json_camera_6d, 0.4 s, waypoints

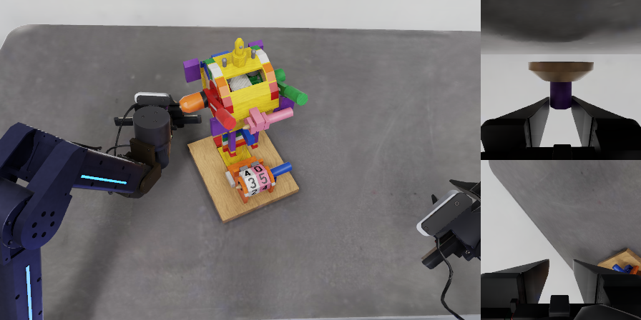R 300 48 523, -1 -41 91, -61 72 32, 30. L -171 -133 794, -7 -70 71, -100 4 -6, 24. Camera 700, 2 -51 -86
{"right": {"position": [0.300, 0.048, 0.523], "rotation": [0.789, 0.558, 0.258, -0.614, 0.720, 0.324], "gripper": 0.030}, "left": {"position": [-0.171, -0.133, 0.794], "rotation": [-0.012, 0.711, 0.703, -0.998, 0.039, -0.056], "gripper": 0.024}}

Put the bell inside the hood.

{"right": {"position": [0.300, 0.048, 0.524], "rotation": [0.789, 0.558, 0.258, -0.614, 0.720, 0.323], "gripper": 0.031}, "left": {"position": [-0.189, -0.236, 0.682], "rotation": [-0.069, 0.555, 0.829, -0.995, -0.102, -0.014], "gripper": 0.000}}
